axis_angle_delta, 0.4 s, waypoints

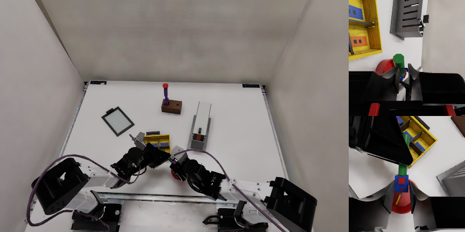R 196 -23 96, 61 64 -46, 77 -63 13, 26. L 236 19 100, 66 -66 -35, 3 -45 89, 15. Camera -127 -36 968, 56 3 -83, 4 -100 -1

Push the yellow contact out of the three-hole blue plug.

right position: 0.4 -0.2 0.2; rotation: 0.08 -0.34 -0.94 1.4; gripper: 0.0
left position: 0.3 0.4 0.9; rotation: 0.76 -0.39 0.52 9.3; gripper: 0.0
